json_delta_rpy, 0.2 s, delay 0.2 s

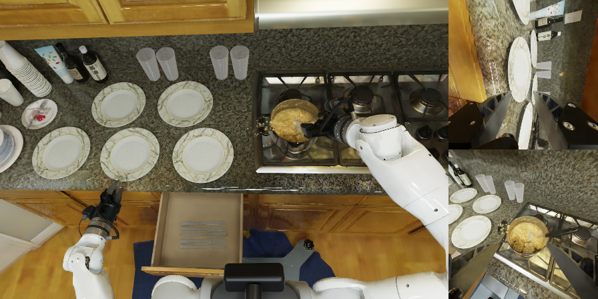R 528 -216 310, 65 28 -70, 39 -92 0, 84. L 422 494 70, 94 -8 -34, 33 -7 94, 41. Camera 0 6 1144, 46 7 -88, 0 -100 -8

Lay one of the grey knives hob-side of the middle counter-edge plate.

{"left": {"position": {"x": -8.1, "y": -18.1, "z": -14.4}, "rotation": {"roll": 4.7, "pitch": -1.8, "yaw": -6.4}, "grip": 0.47}}
